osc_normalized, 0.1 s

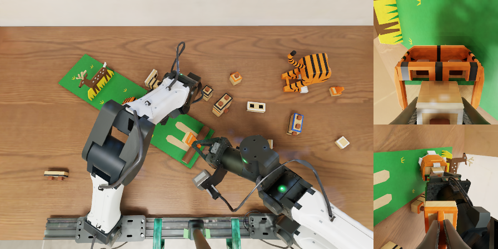R 212 3 188, 45 78 -42, 17 39 90, 5. L 358 177 83, 19 73 -66, -34 -58 -74, 31. Camera 65 33 784, 33 -1 -95, -1 -100 0

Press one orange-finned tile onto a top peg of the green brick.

[-0.008, -0.049, 0.012, -0.001, -0.001, -0.013, 1.00, 0.000, -0.001, 0.011, 0.000, 0.000, 0.000, 1.00]
